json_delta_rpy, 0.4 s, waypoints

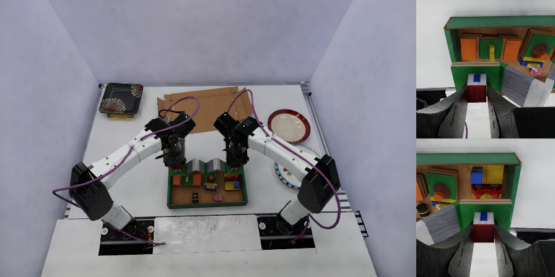R 208 -111 139, 17 2 -99, 1 -100 -2, 22. L 208 106 146, 18 -4 -98, 2 -100 4, 22. Camera -158 4 953, 51 -2 -86, -3 -100 1

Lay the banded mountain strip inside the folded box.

{"right": {"position": {"x": -56.8, "y": 2.5, "z": 2.9}, "rotation": {"roll": 2.0, "pitch": -1.7, "yaw": 0.2}, "grip": 0.00}, "left": {"position": {"x": -57.2, "y": 0.7, "z": -0.1}, "rotation": {"roll": -0.8, "pitch": -1.3, "yaw": 0.5}, "grip": 0.00}}
